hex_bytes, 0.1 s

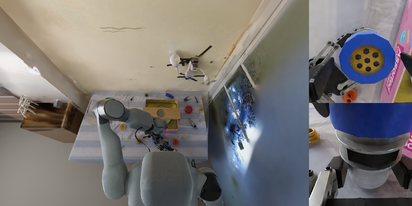R -7 1269 279, -64 34 68, 73 0 68, 56. L 0 1194 272, 0 100 0, -17 0 99, 88. Camera 1293, -1 90 43, 100 1 0

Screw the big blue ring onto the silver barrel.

800800800800800800941800800800800800800283
